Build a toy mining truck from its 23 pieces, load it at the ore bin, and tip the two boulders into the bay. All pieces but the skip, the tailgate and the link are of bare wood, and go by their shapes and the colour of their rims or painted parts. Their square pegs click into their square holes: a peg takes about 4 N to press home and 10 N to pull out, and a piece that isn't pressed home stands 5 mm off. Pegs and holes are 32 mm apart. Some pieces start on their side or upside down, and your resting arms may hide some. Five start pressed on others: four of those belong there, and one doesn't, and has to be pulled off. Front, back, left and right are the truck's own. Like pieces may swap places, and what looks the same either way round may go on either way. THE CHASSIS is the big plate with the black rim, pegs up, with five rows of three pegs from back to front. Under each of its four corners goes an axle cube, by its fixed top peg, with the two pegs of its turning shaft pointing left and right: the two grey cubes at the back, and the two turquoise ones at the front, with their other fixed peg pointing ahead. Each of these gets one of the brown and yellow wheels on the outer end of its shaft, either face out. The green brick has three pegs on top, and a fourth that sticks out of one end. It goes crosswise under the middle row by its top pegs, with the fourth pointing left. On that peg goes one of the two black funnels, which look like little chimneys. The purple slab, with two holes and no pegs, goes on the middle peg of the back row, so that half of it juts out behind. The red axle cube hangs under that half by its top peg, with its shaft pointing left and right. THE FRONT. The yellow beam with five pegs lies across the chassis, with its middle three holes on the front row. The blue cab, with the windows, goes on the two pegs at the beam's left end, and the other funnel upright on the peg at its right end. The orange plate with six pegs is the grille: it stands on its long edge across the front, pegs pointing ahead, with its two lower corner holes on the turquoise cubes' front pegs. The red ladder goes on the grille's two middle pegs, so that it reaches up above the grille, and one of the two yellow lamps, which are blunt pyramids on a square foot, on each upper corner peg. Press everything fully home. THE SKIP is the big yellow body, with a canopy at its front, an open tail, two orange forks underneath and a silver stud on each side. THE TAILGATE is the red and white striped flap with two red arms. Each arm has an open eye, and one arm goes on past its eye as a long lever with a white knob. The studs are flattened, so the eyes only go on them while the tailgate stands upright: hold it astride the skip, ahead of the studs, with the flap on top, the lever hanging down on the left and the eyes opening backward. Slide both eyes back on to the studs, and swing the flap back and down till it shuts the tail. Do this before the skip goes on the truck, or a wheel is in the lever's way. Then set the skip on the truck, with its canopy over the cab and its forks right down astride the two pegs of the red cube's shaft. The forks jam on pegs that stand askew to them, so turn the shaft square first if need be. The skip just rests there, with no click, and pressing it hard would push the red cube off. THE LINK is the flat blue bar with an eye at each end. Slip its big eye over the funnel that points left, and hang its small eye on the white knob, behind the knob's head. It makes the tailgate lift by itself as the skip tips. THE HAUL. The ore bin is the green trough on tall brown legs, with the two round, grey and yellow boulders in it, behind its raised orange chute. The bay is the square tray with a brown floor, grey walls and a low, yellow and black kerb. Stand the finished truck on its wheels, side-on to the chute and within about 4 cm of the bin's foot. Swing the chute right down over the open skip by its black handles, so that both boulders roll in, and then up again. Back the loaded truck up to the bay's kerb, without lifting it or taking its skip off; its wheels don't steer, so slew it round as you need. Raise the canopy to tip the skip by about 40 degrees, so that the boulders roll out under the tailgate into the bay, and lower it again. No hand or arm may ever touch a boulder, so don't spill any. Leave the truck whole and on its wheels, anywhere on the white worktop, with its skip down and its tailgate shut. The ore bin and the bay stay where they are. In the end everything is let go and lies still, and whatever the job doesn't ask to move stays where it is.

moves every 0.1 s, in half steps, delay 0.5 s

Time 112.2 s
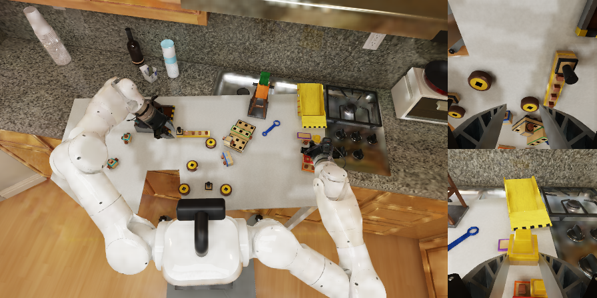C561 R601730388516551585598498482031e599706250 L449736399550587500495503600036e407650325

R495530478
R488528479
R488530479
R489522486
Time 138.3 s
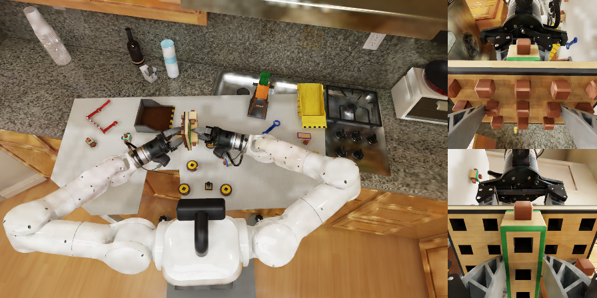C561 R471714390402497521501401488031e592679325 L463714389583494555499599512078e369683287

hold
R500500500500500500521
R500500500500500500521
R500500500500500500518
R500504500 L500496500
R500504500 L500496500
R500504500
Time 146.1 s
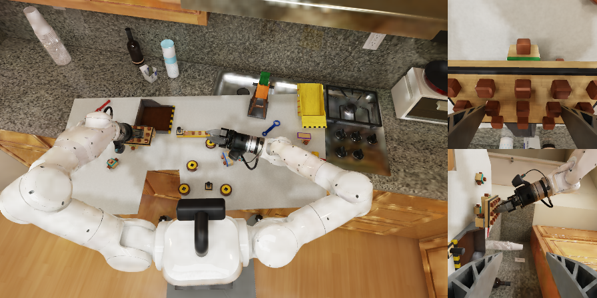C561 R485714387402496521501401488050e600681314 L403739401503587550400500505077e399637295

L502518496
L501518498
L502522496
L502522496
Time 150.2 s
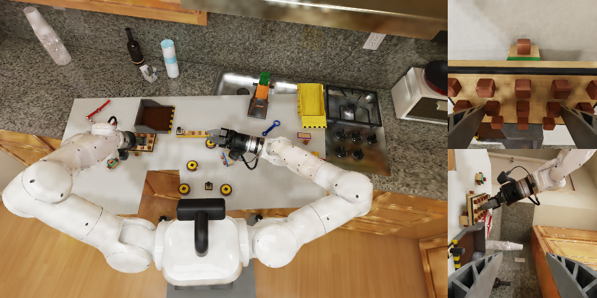C561 R485714387402496521501401488051e600681314 L403752400504587549400502505078e395641300

L500502496
L501500498499500502490
hold
hold
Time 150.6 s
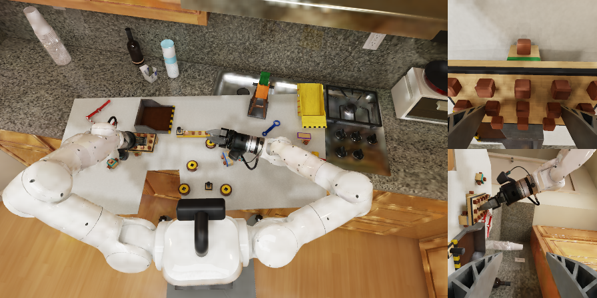C561 R485714387402496521501401488051e600681314 L403753400505587550400502505077e395641300

hold
hold
hold
hold
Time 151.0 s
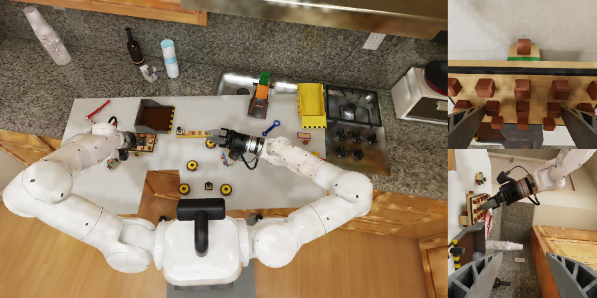C561 R485714387402496521501401488051e600681314 L403753400504587550400502505077e395641300

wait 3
L506458487
L511416478
L504390469503492499490
L495392455502484501490
L463410448499476502490
L434420457498470499490
L418446471498470499490
L420462490502474501490
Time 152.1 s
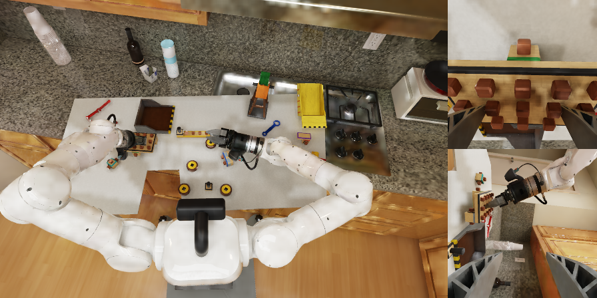C561 R485714387402496521501401488051e600681314 L405743396504588548400502504077e398637293

L423474493502476501490
L450480498502484501490
L446484500502484501490
L435488501500480500490
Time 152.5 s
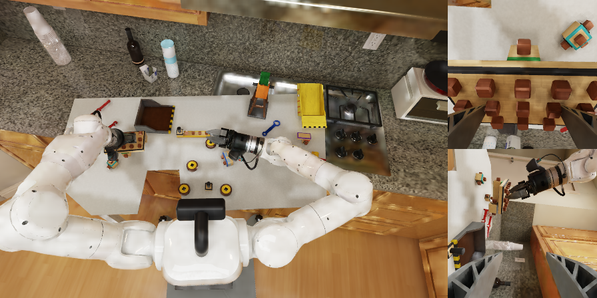C561 R485714387402496521501401488051e600681314 L397728386496589545401502487077e404631280

L416490499499476502490
L446492500501486503490
L445492502502486501490e510496516
L434494503502480501490e508498524
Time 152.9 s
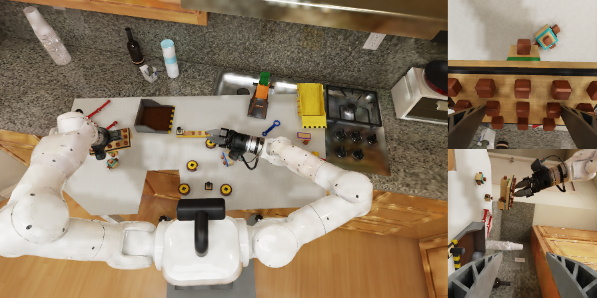C561 R485714387402496521501401488051e600681314 L385724384490589544404502473077e405630278

L414494502501476503490
L445494504501484503490
L447500507502486501490
L436506508504482502490
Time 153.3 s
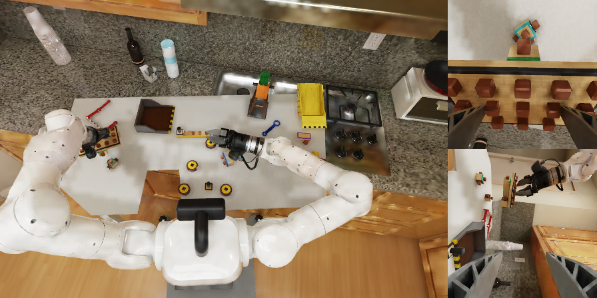C561 R485714387402496521501401488051e600681314 L374723383484589542408502461077e405630280

L418506509504478502490
L446502505502486501490
L448506510502486501490
L440516517504484502490
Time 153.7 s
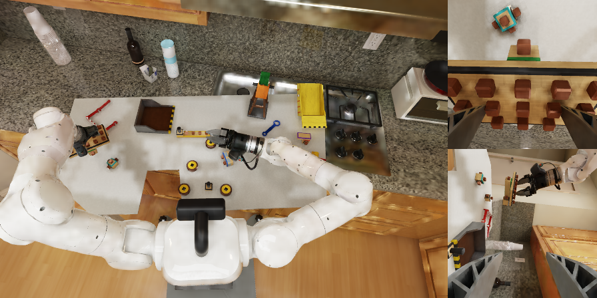C561 R485714387402496521501401488051e600681314 L362723383479589540413501450077e405631285

L426522519503482504490
L450512511501488503490
L455518518501490503490
L450530529504488502490
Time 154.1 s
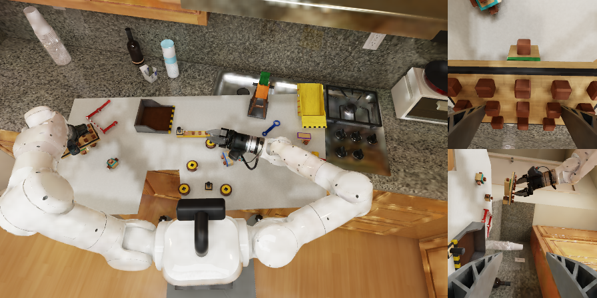C561 R485714387402496521501401488051e600681314 L350725384474589538420502440077e403633290

L444536528504488502490
L459520520504492502490
L472516520
L478520522502496501490
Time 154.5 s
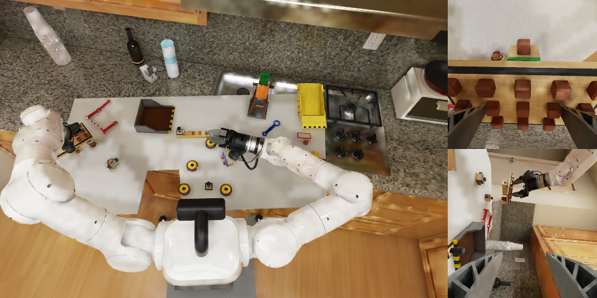C561 R485714387402496521501401488051e600681314 L340729387469588535426501433077e400637297

L479522521
L482514518
L484510514
L487508513
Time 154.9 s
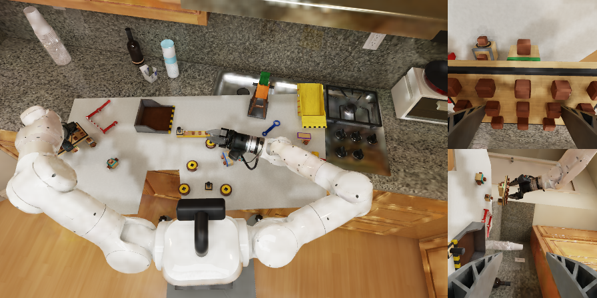C561 R485714387402496521501401488051e600681314 L332736391467588534430502428077e396642304

L488506512502498501490
L488504512
L488504510
L487506509
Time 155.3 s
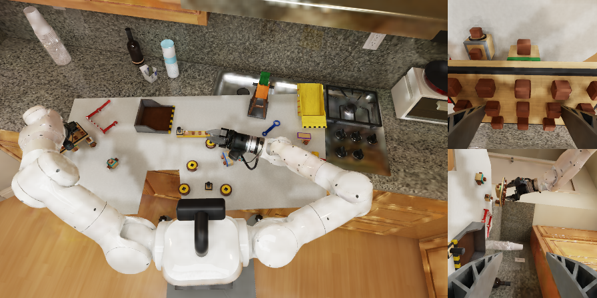C561 R485714387402496521501401488051e600681314 L329741394466588534431502427077e394646308

L491502509
L493498505
L495494502
L495494502
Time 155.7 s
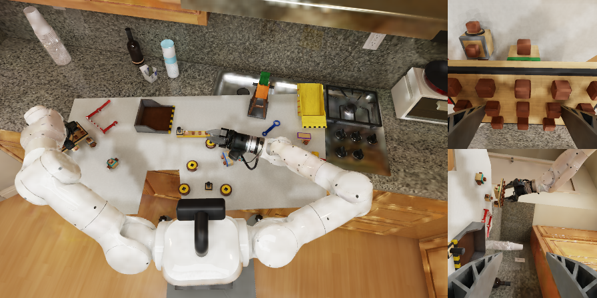C561 R485714387402496521501401488051e600681314 L327743396466588534432502427077e394648310

L495496502
L496494503
L497496501
hold
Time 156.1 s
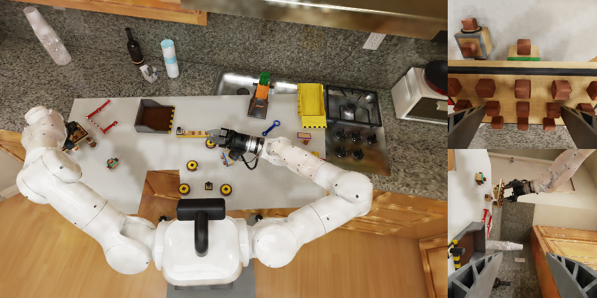C561 R485714387402496521501401488051e600681314 L327744397466588534432502427077e393650311

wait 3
L504508497502498501490
L507516495
L512520490
L511518492
L508514493
L508516493
L508516493
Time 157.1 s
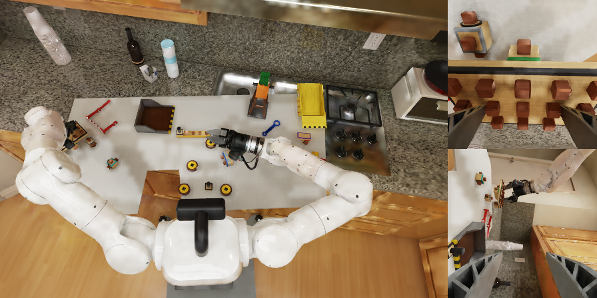C561 R485714387402496521501401488051e600681314 L326744397465587535432502426077e393649311

L505512494
L503508495
hold
hold
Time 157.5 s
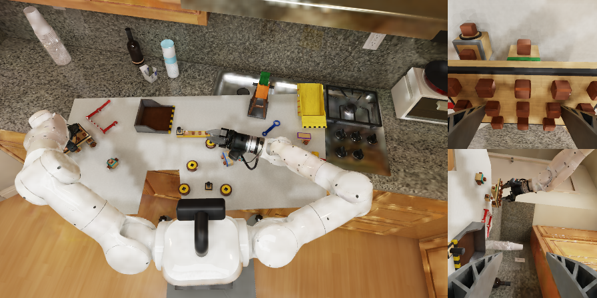C561 R485714387402496521501401488051e600681314 L328747396465587535432502426077e393649310

hold
L502504496
L502504496497498501490
L501504498
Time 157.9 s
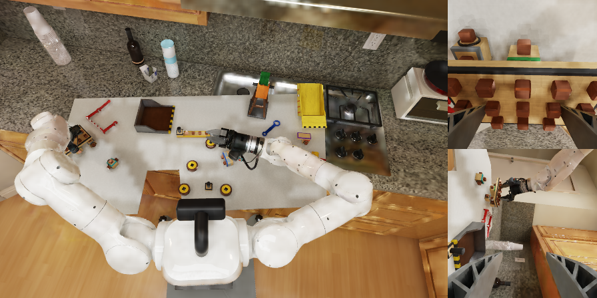C561 R485714387402496521501401488051e600681314 L329749396465587535432502426077e393649310

L502504501
L502504501
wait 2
L503504499
L504504500
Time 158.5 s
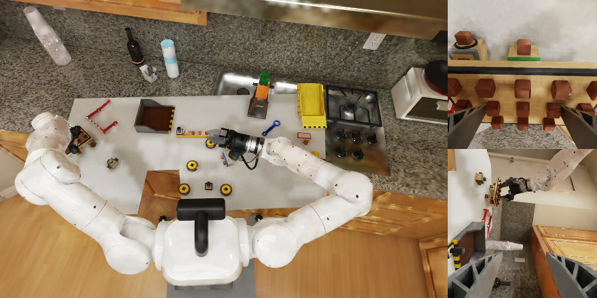C561 R485714387402496521501401488051e600681314 L328749395465587534433501426077e393649310

L504504502
L501502503
L497500501
L498500499
L499500497
L500502496
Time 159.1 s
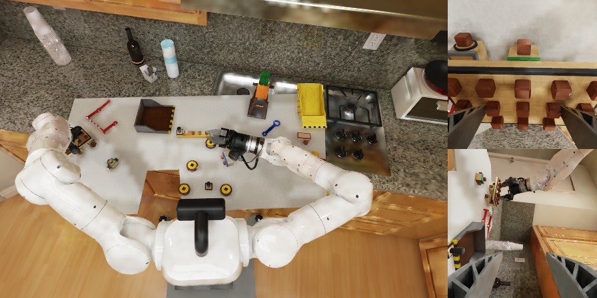C561 R485714387402496521501401488051e600681314 L329750395465587533433501426077e393649311

L502502496
L499506502
L497510505
L498516499
L501518494497500501490
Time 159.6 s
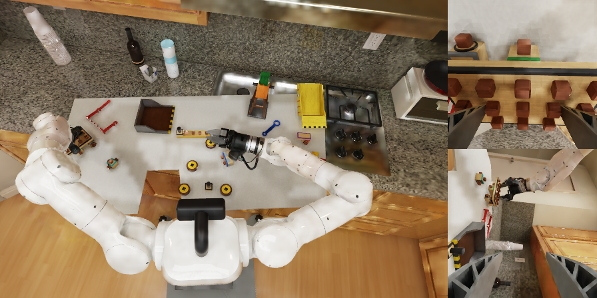C561 R485714387402496521501401488051e600681314 L329750395465587533433501426077e393649311

L501520489494500499490
L503522486493500501490
L503522486493500501490
L502524483493498501490
